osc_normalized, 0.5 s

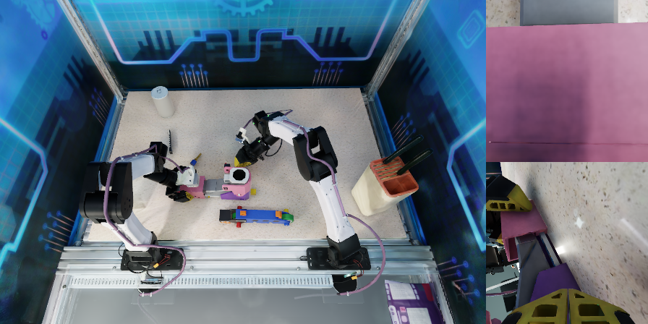R 340 26 44, -42 76 -50, 21 -46 -86, 0. L 253 198 19, 0 -59 -80, -100 4 -3, 64. Camera -164 -8 951, 49 1 -87, 0 -100 -2

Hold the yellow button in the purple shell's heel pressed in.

[0.000, 0.000, 0.000, 0.000, 0.000, 0.000, 1.00, 0.001, -0.015, 0.000, 0.006, -0.006, -0.005, -0.09]
